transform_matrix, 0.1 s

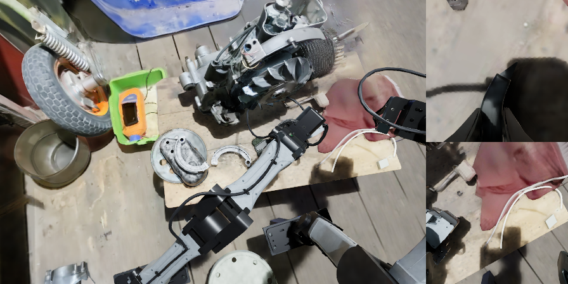R 193 -421 300, 36 -26 -89, -58 -82 0, 98. L 286 -307 17, 23 -42 -88, -95 -28 -12, 17. Camera 144 1 750, 26 -7 -96, -28 -96 0
right matrix: 0.730 -0.578 0.364 0.193 -0.516 -0.816 -0.260 -0.421 0.448 0.002 -0.894 0.300; gripper: 0.098
left matrix: 0.198 -0.952 0.235 0.286 -0.861 -0.284 -0.422 -0.307 0.468 -0.118 -0.876 0.017; gripper: 0.017

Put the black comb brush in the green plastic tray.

right matrix: 0.730 -0.577 0.365 0.193 -0.515 -0.817 -0.260 -0.421 0.449 0.002 -0.894 0.300
left matrix: 0.199 -0.952 0.234 0.286 -0.865 -0.283 -0.415 -0.306 0.461 -0.119 -0.879 0.022; gripper: 0.000
